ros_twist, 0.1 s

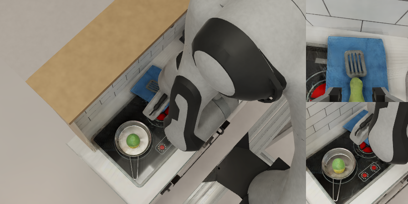R 392 -30 40, 21 0 -98, 11 -99 3, 37. Camera 181 251 1036, 21 -22 -95, -73 -68 0

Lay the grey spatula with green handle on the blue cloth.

twist: {linear: {x: -0.122, y: 0.000, z: 0.137}, angular: {x: 0.00, y: 0.00, z: 0.00}}
gripper: {position: 0.036}
